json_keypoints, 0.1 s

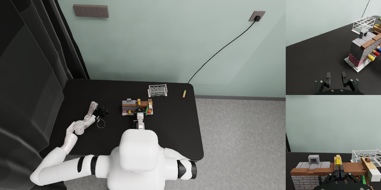R 474 6 169, 100 9 1, 9 -100 1, 3. L 455 274 141, 78 -45 -42, -50 -87 0, 28. Camera -137 -11 1309, 53 0 -85, 3 -100 3
{"right": {"points": [354.1, -4.8, 167.9, 472.6, 17.6, 168.7, 474.7, -5.7, 169.1]}, "left": {"points": [360.7, 328.6, 191.6, 442.8, 253.2, 141.1, 466.9, 295.0, 141.0]}}

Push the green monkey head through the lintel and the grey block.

{"right": {"points": [346.1, -4.8, 168.3, 464.5, 17.8, 168.9, 466.6, -5.5, 169.1]}, "left": {"points": [360.7, 328.7, 191.4, 442.4, 252.7, 140.9, 467.3, 295.8, 140.8]}}
